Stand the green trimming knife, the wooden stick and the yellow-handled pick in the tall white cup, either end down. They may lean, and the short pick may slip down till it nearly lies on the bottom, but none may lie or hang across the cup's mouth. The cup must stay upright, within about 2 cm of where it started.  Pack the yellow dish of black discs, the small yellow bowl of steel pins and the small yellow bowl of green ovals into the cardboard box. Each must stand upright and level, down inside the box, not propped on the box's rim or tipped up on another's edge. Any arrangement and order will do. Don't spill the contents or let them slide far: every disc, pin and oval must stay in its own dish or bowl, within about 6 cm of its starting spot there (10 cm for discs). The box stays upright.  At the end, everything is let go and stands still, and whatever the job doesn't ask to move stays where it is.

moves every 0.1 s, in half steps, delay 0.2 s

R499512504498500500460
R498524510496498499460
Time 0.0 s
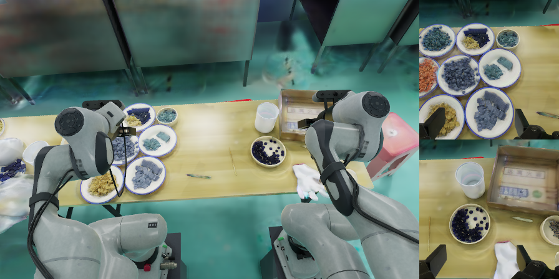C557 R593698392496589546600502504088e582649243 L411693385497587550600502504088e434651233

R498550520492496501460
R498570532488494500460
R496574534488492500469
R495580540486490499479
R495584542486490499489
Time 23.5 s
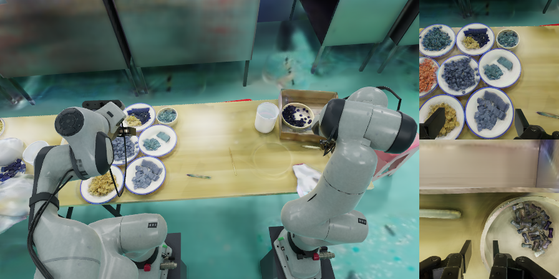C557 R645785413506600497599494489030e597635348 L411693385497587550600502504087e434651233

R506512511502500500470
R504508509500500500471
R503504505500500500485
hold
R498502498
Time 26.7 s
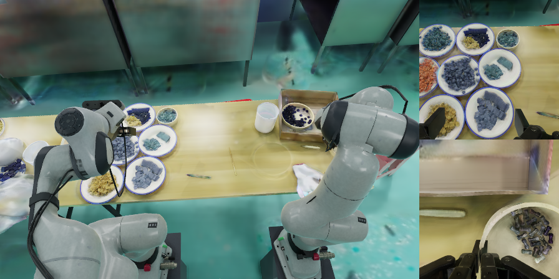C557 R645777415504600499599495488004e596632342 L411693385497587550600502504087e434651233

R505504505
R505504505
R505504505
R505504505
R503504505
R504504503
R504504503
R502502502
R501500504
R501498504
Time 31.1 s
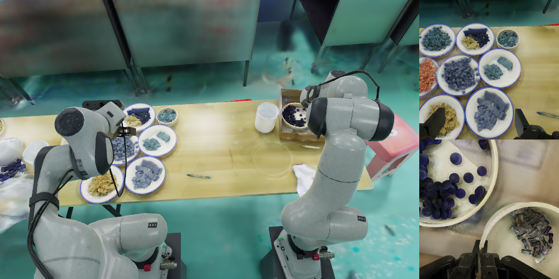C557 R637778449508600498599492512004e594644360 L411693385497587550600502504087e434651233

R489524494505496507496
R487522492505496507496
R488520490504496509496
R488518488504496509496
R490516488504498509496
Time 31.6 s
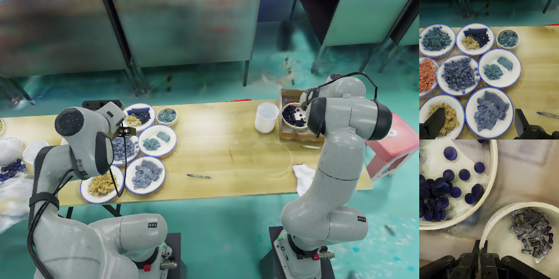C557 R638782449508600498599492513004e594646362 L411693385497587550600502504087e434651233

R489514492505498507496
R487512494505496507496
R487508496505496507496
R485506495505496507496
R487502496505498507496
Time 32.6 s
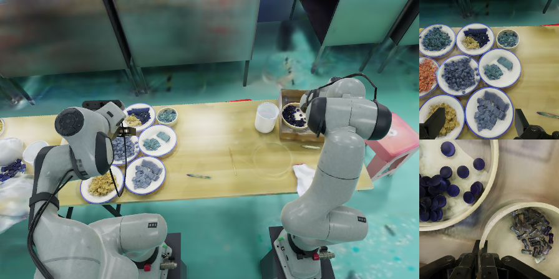C557 R638784448507600499599493513004e595647362 L411693385497587550600502504087e434651233

R487500494
R489500494
R491502496
R494502497
R497502495
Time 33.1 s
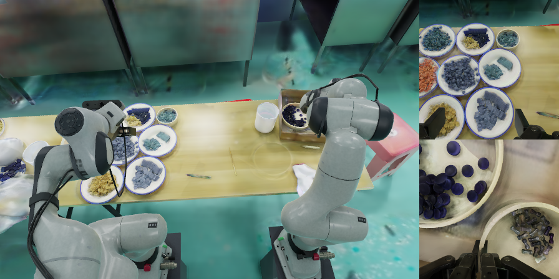C557 R637784448506600501599494515004e595646362 L411693385497587550600502504087e434651233

R499502496
R499502496
R499502496498502502515
R499502496498502502515
R501502496498502500515
R506498501498500500505
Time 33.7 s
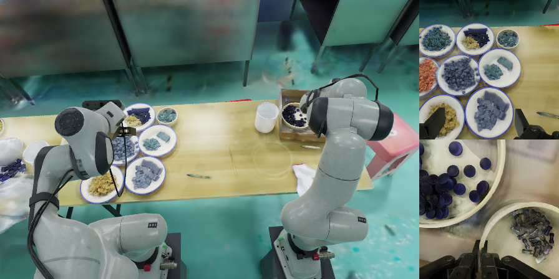C557 R636785447504600501599496514013e595646361 L411693385497587550600502504087e434651233

R513492506
R513492508
R513492508
R511492508
R509494508
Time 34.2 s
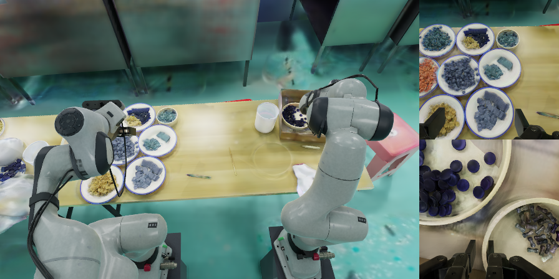C557 R635785446504600500599496514019e595646361 L411693385497587550600502504087e434651233

R505496505
R504500501
R504492499
R502484498
R498456500
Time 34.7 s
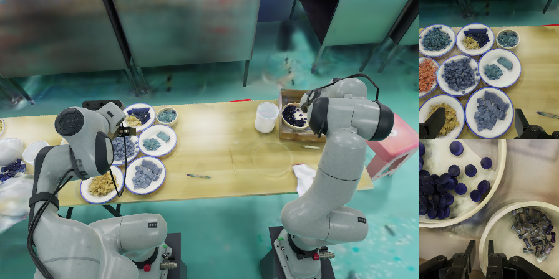C557 R636784447504600500599496513019e595645361 L411693385497587550600502504087e434651233

R492432501
R467408502502500498500
R444394504505500497500
R424408503507502497500
R413428499507504497500
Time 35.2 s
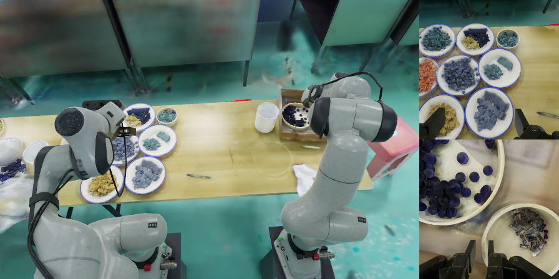C557 R635775449503600501599497514019e594642358 L411693385497587550600502504087e434651233

R410448492505506497500
R433470486503504496500
R433474488503506496507
R430474492505506497507
R420468494505506497507
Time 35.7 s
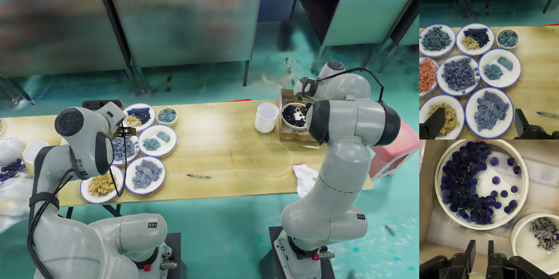C557 R619762453502600505599498513019e589635350 L411693385497587550600502504087e434651233

R428472493505504497500
R424470494507504497500
R422470494507506497500
R415466497507506497500
R430472495507506497500
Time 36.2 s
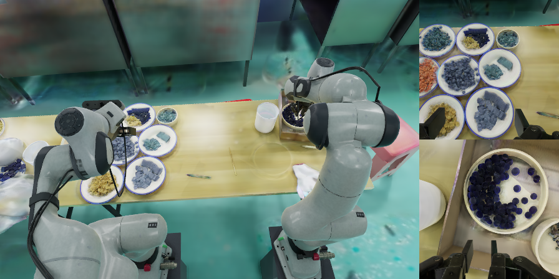C557 R605756455501600508599498511026e585633346 L411693385497587550600502504087e434651233

R425476497507506497500
R423480498509506497500
R414480501509506497500
R429486499509506497500
R426490503511506498500
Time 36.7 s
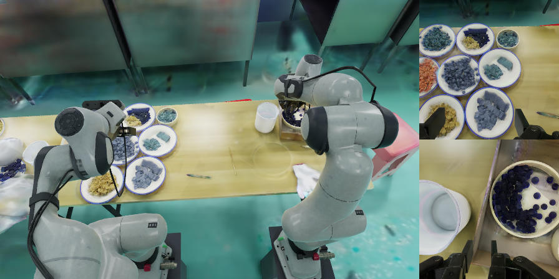C557 R590751456500599511600499509026e582631343 L411693385497587550600502504087e434651233

R424494505511506498500
R413496507513506496500
R426498505511506496500
R422498504511506498500
R422500506511506498500
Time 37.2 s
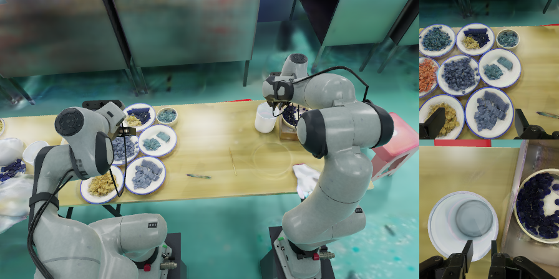C557 R575749459499599515600499508026e579630342 L411693385497587550600502504087e434651233

R415502511513506498500
R427502509513504498500
R423508512513504498500
R420512514513506498500
R412516517513506498500
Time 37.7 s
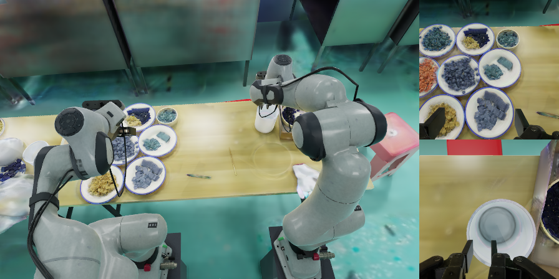C557 R561748460499598518600500506026e576631342 L411693385497587550600502504087e434651233

R426518515511506498500
R421522520511506498500
R418524526511506498500
R409524530513506498500
R421522531512504500500
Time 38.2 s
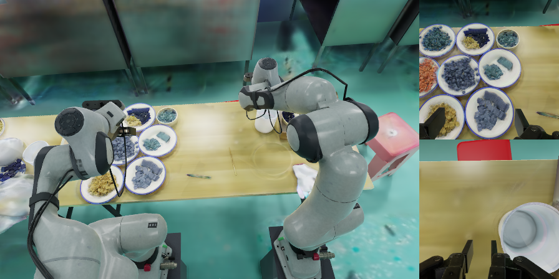C557 R546750461499597523600500504026e572632343 L411693385497587550600502504087e434651233

R417524532512504500500
R415526531512506500500
R406528534512506500500
R417526530510504500500
R415528531512504500500
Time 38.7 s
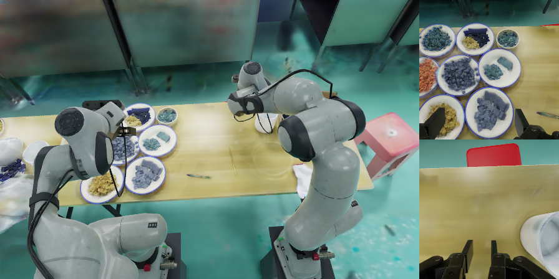C557 R531752463499596527600500502026e567635346 L411693385497587550600502504087e434651233

R413528533512504500500
R405530534514506501500
R417526530512504500500
R415528531512504500500
R415528533512506500500
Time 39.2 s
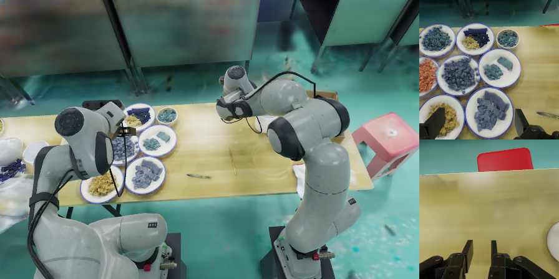C557 R517756465499595530600501501026e561639349 L411693385497587550600502504087e434651233

R406528536514506501500
R419526532514504501500
R415528531514504501500
R413528533514504501500
R405528534514506501500
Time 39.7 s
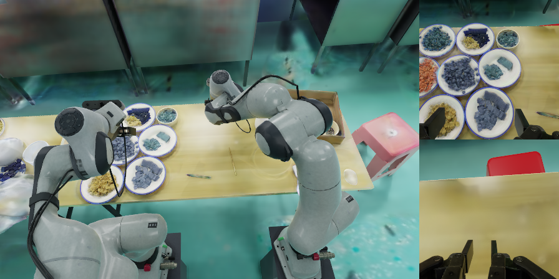C557 R501760468499594534600501499026e553645353 L411693385497587550600502504087e434651233

R415526531512504500500
R413528531512504500500
R411530531513504498500
R405530532514506499500
R420528528513504498500
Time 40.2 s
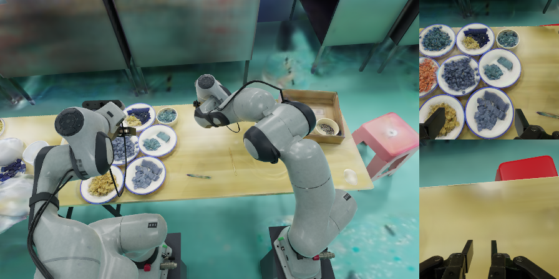C557 R487763471498592538600503498026e545652355 L411693385497587550600502504087e434651233

R416528527513504498500
R414528527513506498500
R407530530513506498500
R418526526511506498500
R414530527513504498500
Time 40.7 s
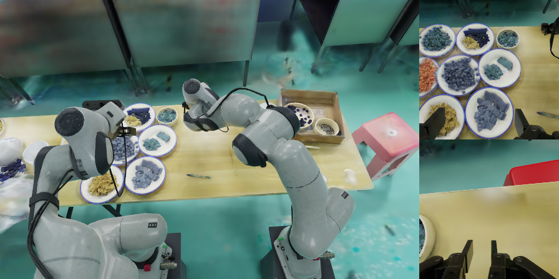C557 R473766474499591542600503497026e538660357 L411693385497587550600502504087e434651233

R413532529513504498500
R413532529513506498500
R422532529513506498500
R430532526513504498500
R443530524512504500500
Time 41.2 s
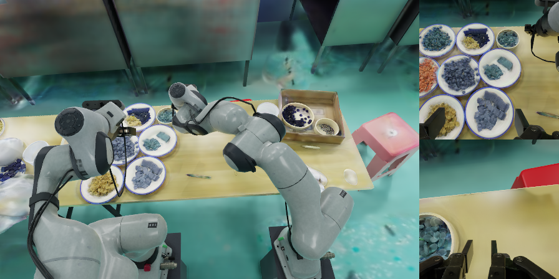C557 R457770476500589545600503495026e530672358 L411693385497587550600502504087e434651233

R451528522510504500500
R460524519510504500500
R467520516508504499500
R469518515508504499500
R476516512508504499500
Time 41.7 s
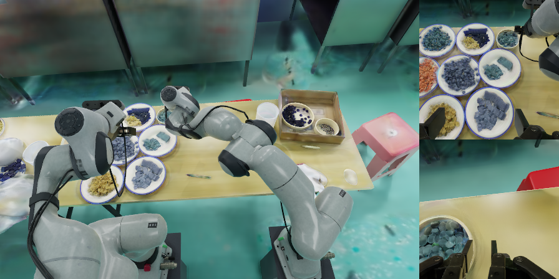C557 R450773478500588548600503495026e527683360 L411693385497587550600502504087e434651233

R476518510508504499500
R478522508508504499500
R479522506508504499500
R481520507506504501500
R485516505506504501500
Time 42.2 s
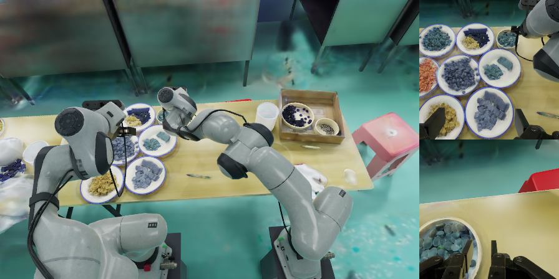C557 R447774479500587549600503495026e526688360 L411693385497587550600502504087e434651233

R489512506506504501500
R493512505506504501500
R493512505506504501500
R493512503504504501500
R493510503
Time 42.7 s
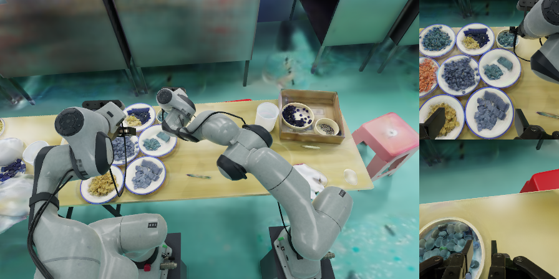C557 R446775479500587549600503494026e525690361 L411693385497587550600502504087e434651233

R495508503
R497502504
hold
hold
hold
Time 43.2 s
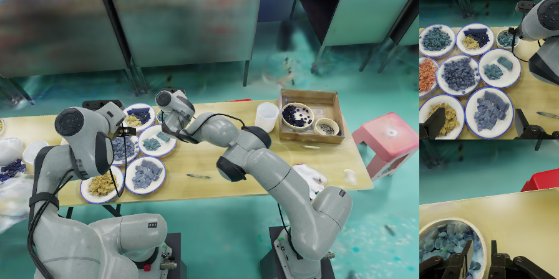C557 R445777480501586551600503493026e525693361 L411693385497587550600502504087e434651233

hold
hold
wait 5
R502504488500504500492
R502508478500508500492
R502522480500506500492
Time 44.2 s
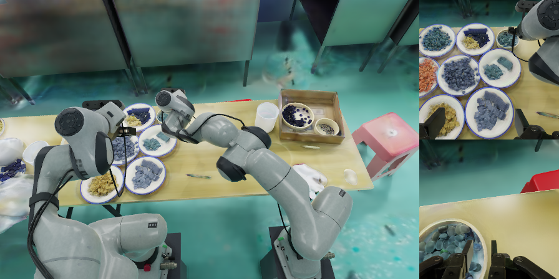C557 R445777480501586551600503493026e525693361 L411693385497587550600502504087e434651233

R503534482
R504544489
R503550496
R502544500
R495534503
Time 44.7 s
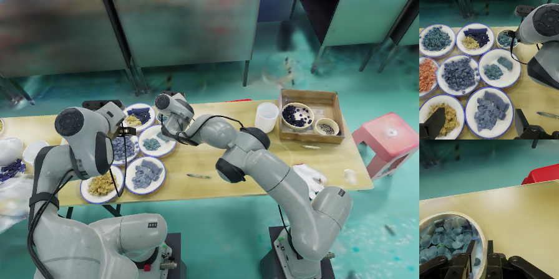C557 R446782477503587550599502490018e524694360 L411693385497587550600502504087e434651233

R491518506
R488508508
R489504506
R489504506
R489504506
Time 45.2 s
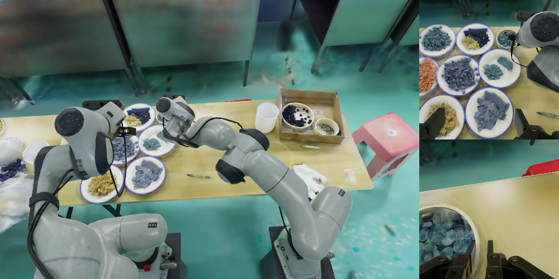C557 R447785477504587550599501489018e524696360 L411693385497587550600502504087e434651233

R489504506
R491504506504500503482
R493506503502500500482
R496506501502500500483
R498504500500500500495
R500504498500500500495
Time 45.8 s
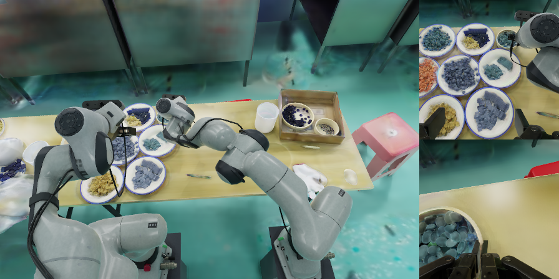C557 R445786478503586551599503490005e524697360 L411693385497587550600502504087e434651233

R500504498498500500495
R500504498
R500504498
R502504498
R503504496
R505494497
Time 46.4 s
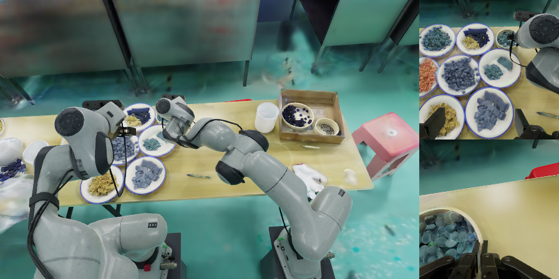C557 R445786478503586552599503490005e524698360 L411693385497587550600502504087e434651233

R505482495
R505444495
R505406495
R507384495
R510376492
R513408486
R514442480494498497495
R512472478494496497495
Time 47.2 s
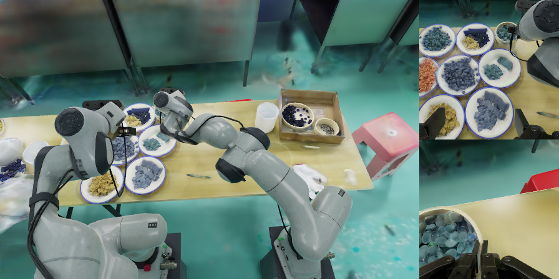C557 R444772480502585553599505488005e524693360 L411693385497587550600502504087e434651233

R512484480494496497495
R509484483496496497495
R507478485496496497495
R506478487
R508484489
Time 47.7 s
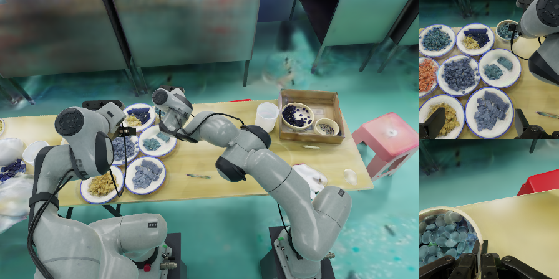C557 R445770479503585552599504488005e524689359 L411693385497587550600502504087e434651233

R512498492
R511510494
R507516495
R500514498
R496508501
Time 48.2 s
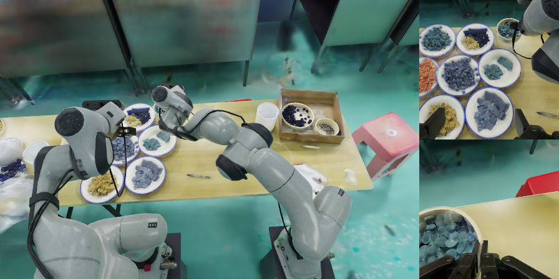C557 R446767478503586551599503490005e525684358 L411693385497587550600502504087e434651233

R493500505
R495498507
R495498507
R497498506
R497500506
R497500506
R497500506
R497500506
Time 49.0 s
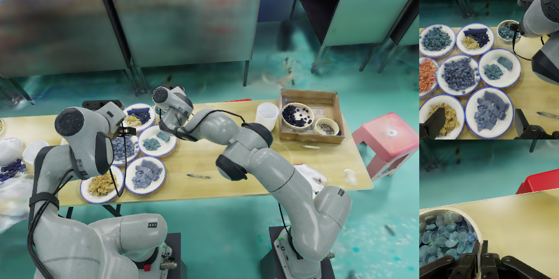C557 R446768477503586551599502490005e525684358 L411693385497587550600502504087e434651233

R499500506
R499502504
R500504502
R500504502
hold
hold
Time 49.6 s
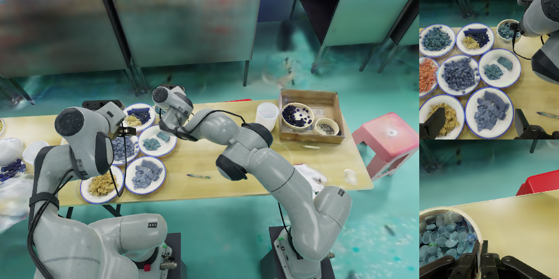C557 R445768478503586551599503490005e525685358 L411693385497587550600502504087e434651233

hold
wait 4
R505490497
R507478497
R529460495500508500496
R554444495498514500496
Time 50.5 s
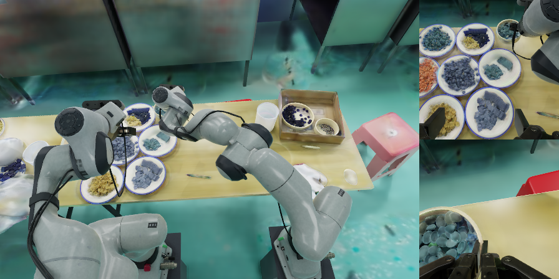C557 R445768478503586552599503490005e525684358 L411693385497587550600502504087e434651233

R583444491498520500496
R602450484496526499496
R614460478496530499496
R592474472496524499496
R591480468498524500496
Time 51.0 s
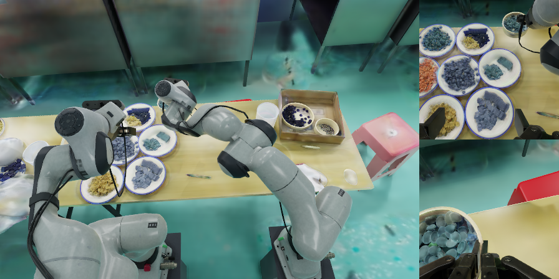C557 R455759481507585552598504481005e527677357 L411693385497587550600502504087e434651233

R594482466498526500496
R603480470500528500496
R590480472500524500496
R594478472500524500496
R597476471500524500496
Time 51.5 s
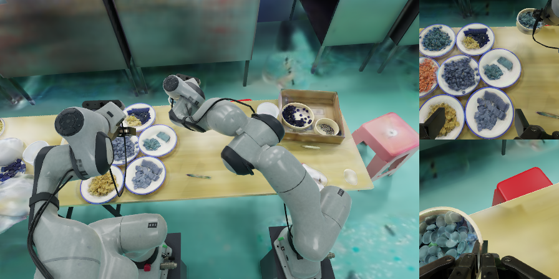C557 R470756481515586549594503467005e530667355 L411693385497587550600502504087e434651233

R605476470500526498496
R591480470500524498496
R595478468500524498496
R599478469500526498496
R607474469500528498496
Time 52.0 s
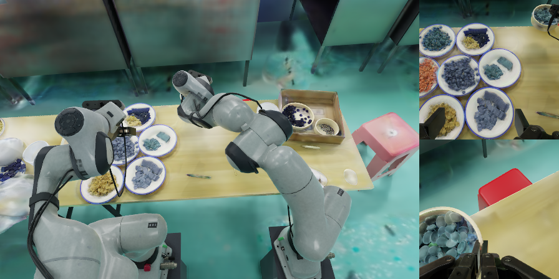C557 R485753481521586546589503455005e534660353 L411693385497587550600502504087e434651233

R593478468500524498496
R593476468500524498496
R597476467502526498496
R606474466502528498496
R591478468500522498496
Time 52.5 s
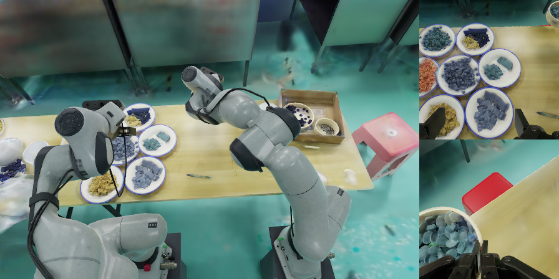C557 R500749481527586543582503442005e537655351 L411693385497587550600502504087e434651233

R594476466500522498496
R597476467500524498496
R605476468500528498496
R591478470500524498496
R593478470500524498496
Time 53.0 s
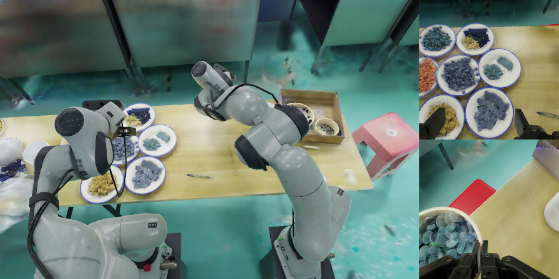C557 R515746480532586539574503432005e540650350 L411693385497587550600502504087e434651233

R595478470502524498496
R605478470502526498496
R590480472500522498496
R592480472500522498496
R595478470500524498496
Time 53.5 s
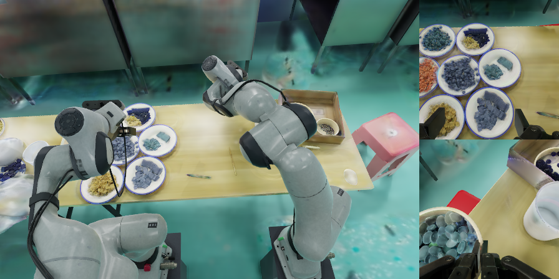C557 R532743480538586533562503422005e544647349 L411693385497587550600502504087e434651233

R603476472502528498496
R589480471502524498496
R589482471502524498496
R593484470500524498496
R601484469500526498496
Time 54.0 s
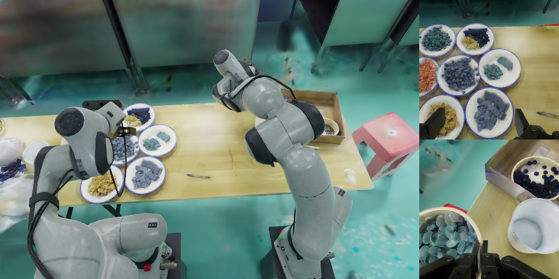C557 R547739479543586528550503414005e548645349 L411693385497587550600502504087e434651233

R586486473500522498496
R588488473500524500496
R590492472502526500496
R599494471502528500496
R582496472502524500496
